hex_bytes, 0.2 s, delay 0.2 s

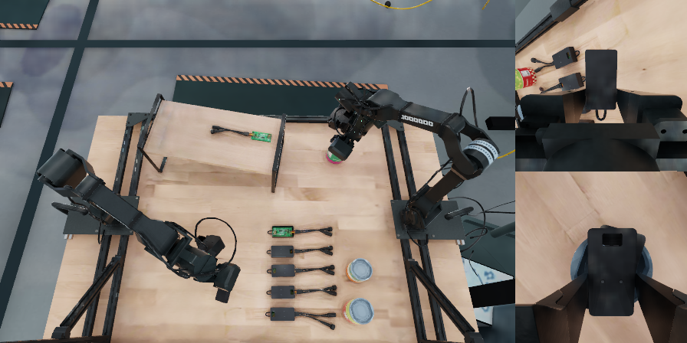R 287 926 534, -13 99 10, 60 0 80, 34. L -80 926 105, 54 80 -27, -75 60 27, 35. Camera 1027, 1 91 42, 100 -1 0

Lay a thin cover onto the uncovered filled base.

800800800800800800FFF6DF7A373D99F640B6DFFF
